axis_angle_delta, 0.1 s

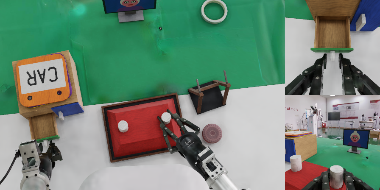R 379 -97 93, 83 50 -24, 51 -86 -1, 30. L 333 286 61, 53 6 -85, 11 -99 0, 27. Camera 139 1 1314, 25 -3 -97, -11 -99 0

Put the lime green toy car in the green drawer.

right position: 0.7 0.0 1.3; rotation: -0.04 0.99 -0.09 4.7; gripper: 0.0
left position: 0.0 0.0 0.0; gripper: 2.8
